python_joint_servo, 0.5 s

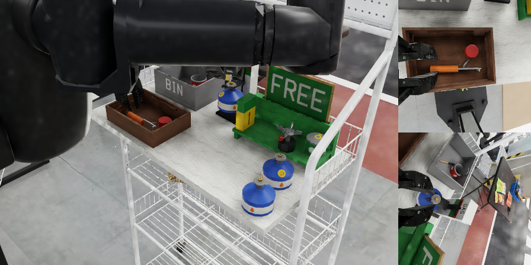R joints 86 -128 -70 -120 -110 15 -43, 516 -74 195, 65 32 -69, 44 -90 0, 25. L joints -63 57 -79 -128 13 60 -57, 353 139 95, -4 -28 -96, -99 11 1, 24. Camera -295 -693 720, 61 55 -57, 67 -75 0
right.servo_j([1.501, -2.225, -1.228, -2.090, -1.915, 0.269, -0.747])
right.gripper.move(0.025)
left.servo_j([-1.094, 0.989, -1.384, -2.227, 0.223, 1.046, -0.996])
left.gripper.move(0.024)

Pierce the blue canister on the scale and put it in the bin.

right.servo_j([1.514, -2.298, -1.214, -1.967, -1.885, 0.292, -0.649])
right.gripper.move(0.013)
left.servo_j([-1.035, 0.961, -1.372, -2.222, 0.237, 1.044, -0.928])
left.gripper.move(0.025)
